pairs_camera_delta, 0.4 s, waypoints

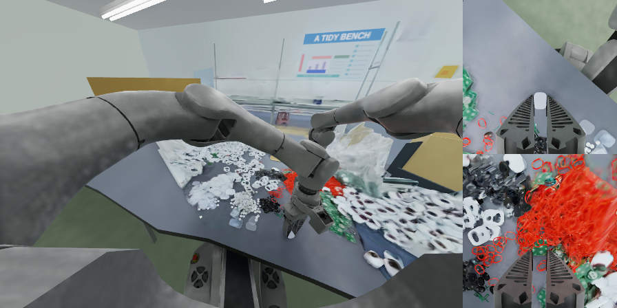R 384 207 744, -1 87 50, 100 -2 6, 36. L 240 319 540, -1 87 50, -94 16 -31, 32. Base. Camera 561, 1 -87 -50

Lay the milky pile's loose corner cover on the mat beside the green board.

R: position x=+0 y=+0 z=+0 rotation rx=+0.0 ry=+0.0 rz=-0.1 grip=-5 | L: position x=+1 y=+2 z=+1 grip=+11 | base forward=+0 left=+0 turn_left=+0.0
